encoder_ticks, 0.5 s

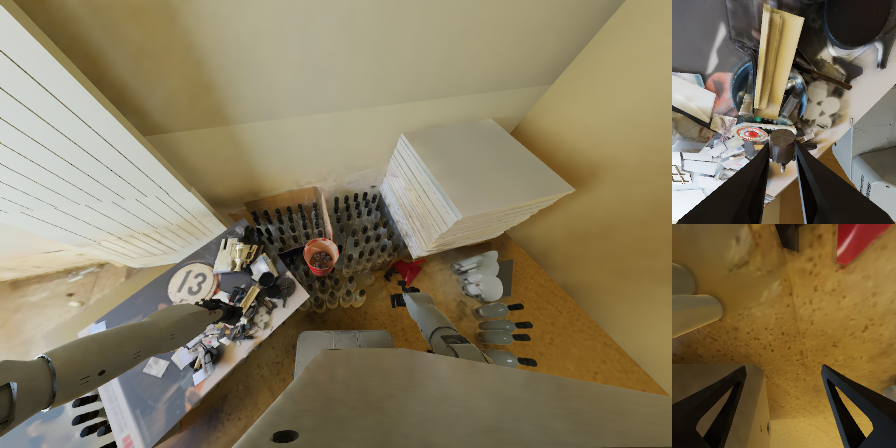R joints -5 -8 3 29 -2 -34 8, 323 -319 -153, 0 1 -100, 0 -100 -1, 89. L joints 12 74 -74 -92 78 29 -11, 241 480 94, 3 -2 -100, -25 -97 1, 28. Torso joints -382. Base. Camera 162 62 1002, 51 -1 -86, -1 -100 1
1989,1953,2081,2383,2021,1656,2134,89,2180,2887,1202,1004,2935,2374,1920,28,-382,0,0,2048

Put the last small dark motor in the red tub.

1989,1953,2081,2383,2021,1656,2134,89,2205,2855,1233,964,2920,2426,1883,0,-382,0,0,2048
